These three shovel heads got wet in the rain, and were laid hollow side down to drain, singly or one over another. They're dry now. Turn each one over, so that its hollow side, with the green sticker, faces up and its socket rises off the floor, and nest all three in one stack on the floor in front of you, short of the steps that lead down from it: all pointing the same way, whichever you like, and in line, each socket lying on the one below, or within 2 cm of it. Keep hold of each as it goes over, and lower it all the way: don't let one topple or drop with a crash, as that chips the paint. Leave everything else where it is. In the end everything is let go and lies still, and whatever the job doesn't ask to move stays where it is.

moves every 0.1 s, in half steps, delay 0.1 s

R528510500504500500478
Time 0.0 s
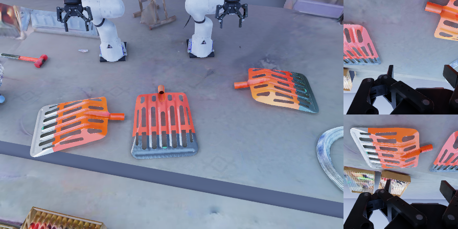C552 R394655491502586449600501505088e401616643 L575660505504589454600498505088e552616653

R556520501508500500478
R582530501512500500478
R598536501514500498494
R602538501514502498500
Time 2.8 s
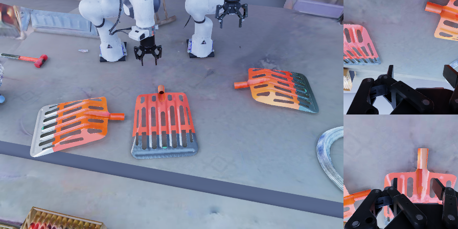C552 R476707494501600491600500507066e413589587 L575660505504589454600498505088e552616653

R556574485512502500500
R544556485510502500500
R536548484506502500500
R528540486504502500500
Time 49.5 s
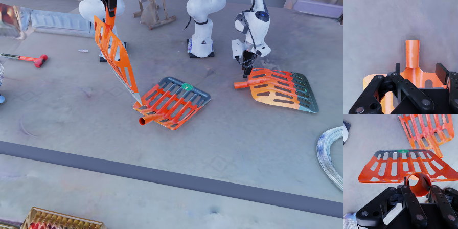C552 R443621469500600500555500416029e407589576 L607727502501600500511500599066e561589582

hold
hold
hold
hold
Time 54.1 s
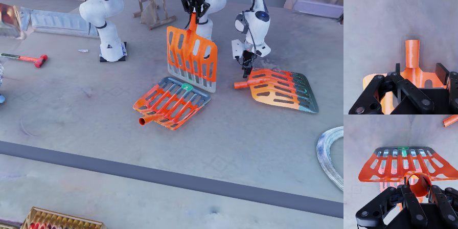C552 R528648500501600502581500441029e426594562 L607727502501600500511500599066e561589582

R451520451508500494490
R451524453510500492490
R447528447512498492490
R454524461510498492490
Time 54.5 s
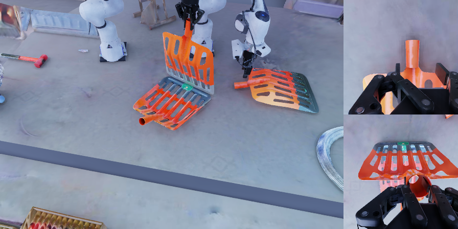C552 R521650489503600504581500441028e425594560 L607727502501600500511500599066e561589582

R455530459510498492490
R455534459510498492490
R451538451512498492490
R458534463510498492490
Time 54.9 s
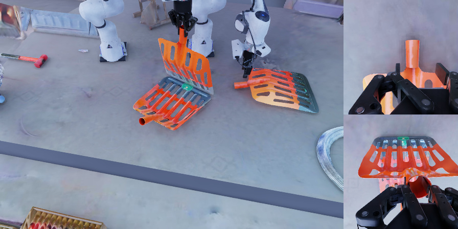C552 R513653479506600508581500441029e423595557 L607727502501600500511500599066e561589582

R459540459512498492490
R457544457512498490490
R453550449512498490490
R461544459510498492490
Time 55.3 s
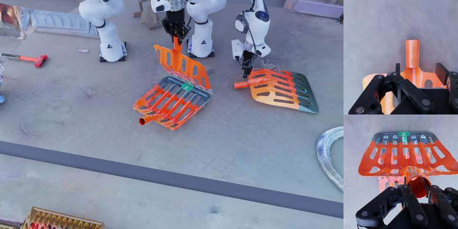C552 R507657472508599512581500441028e422596554 L607727502501600500511500599066e561589582

R463548458510498492490
R465552458510498490490
R461556453512498490490
R468548462510498490490
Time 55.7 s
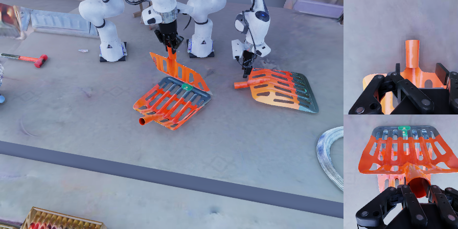C552 R500663463511598515581500441028e421597549 L607727502501600500511500599066e561589582

R469554460512498490490
R471558460512498490490
R467564456514498490490
R474556466512498490490
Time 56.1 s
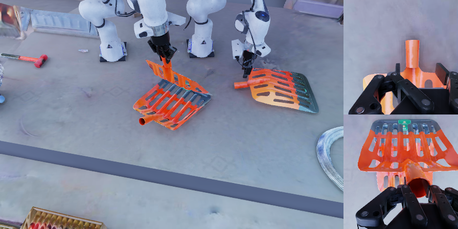C552 R493671454514597519581500441028e421600543 L607727502501600500511500599066e561589582

R476560466512498490490
R476564464514498490490
R472570462514498490490
R480562470512498490490
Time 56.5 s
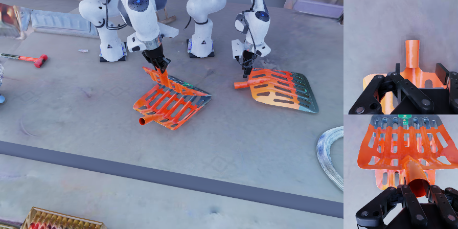C552 R489677448516596522581500441028e420603538 L607727502501600500511500599066e561589582

R480568470514498490490
R480572470514498490490
R478578466514498488490
R484568476512498490490
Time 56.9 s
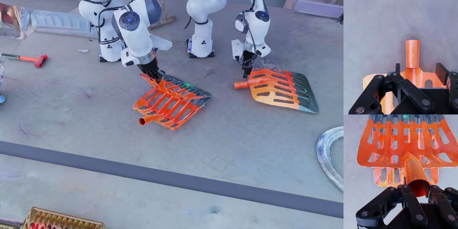C552 R484686441518595526581500441028e419608531 L607727502501600500511500599066e561589582

R484574476514498490490
R484578476514498490490
R482584474514498488490
R488572484514498490490
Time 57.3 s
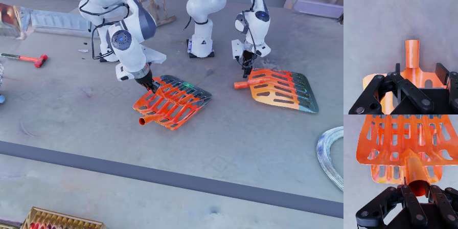C552 R479695435521593529581500442028e419614524 L607727502501600500511500599066e561589582

R488578484514500490490
R490582486514500490490
R488588484516500490490
R494576490514498490490
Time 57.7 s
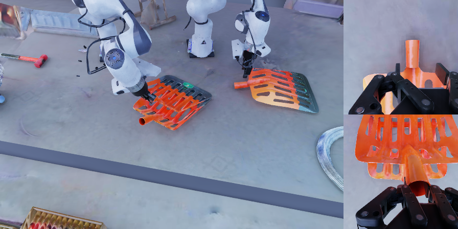C552 R476706430524592532581500442028e418621518 L607727502501600500511500599066e561589582

R494580492514498492490 L500530500
R494584492512498492490 L500560500
R498576498512498492490 L500572502
R500570502510500494490 L500588502
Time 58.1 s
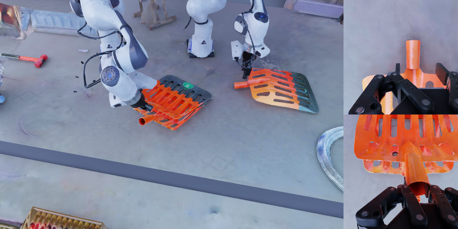C552 R473716425526590535581499442028e417629513 L607731502501600499511501599066e563590579

R502560506508500494490 L502590498
R506550510508500496490 L504584496
R508538514508500496490 L504562496
R510532516506500496490 L504550496
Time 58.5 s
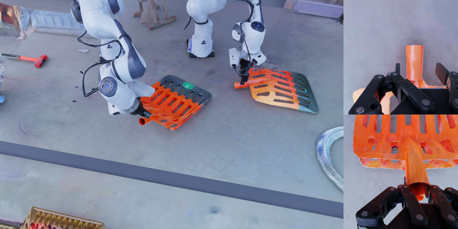C552 R471723423526590536581499442028e417633510 L607744503501600499512500599066e568592571

R510528516506500496490 L504540494
R512526518506500496490 L506536492
R512526518506500496490 L506534490
R512526518506500496490 L506530490
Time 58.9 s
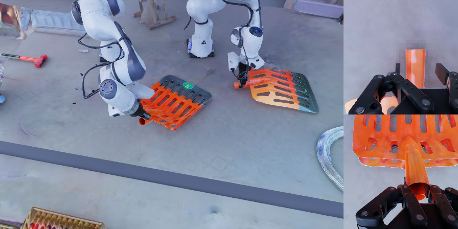C552 R471724423526589536581499442028e417634510 L606749503501600499512500599066e570594565

R512526518506500496490 L506528490
R512526518506500496490 L506526492
R512526518506500496490 L506526492
R512526518506500496490 L506526492
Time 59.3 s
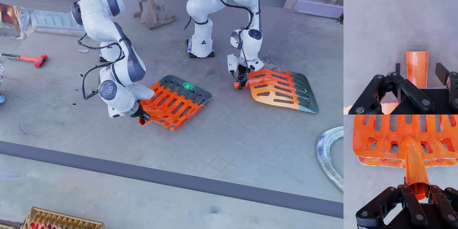C552 R471725423526589536581499442028e417635509 L606752503501600500512500599066e572596562

R512524518506498496490 L506520492
R512524518506498496490 L506514492
R512522520506500496490 L506510492
R512520520506500496490 L504506492
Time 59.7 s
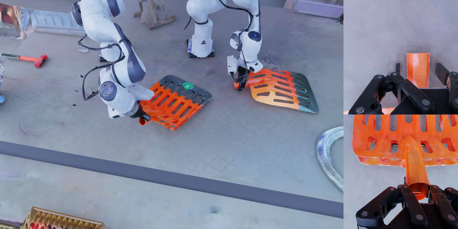C552 R471726423527589536581499442028e417636509 L607754503501600500512500599066e573597560

R512518520506500496490 L504506494
R512518520506500496490 L502504496
R512518520506500496490
R512518520506498498490
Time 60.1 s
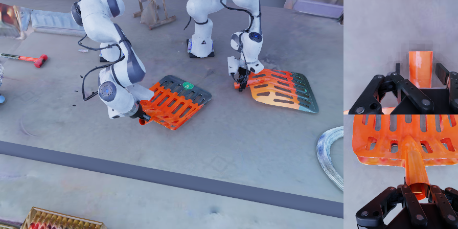C552 R471726423528589536581499442028e417636509 L608754502501600500511500599066e574597560

R512518520
R512516518
R510516516
R508514514
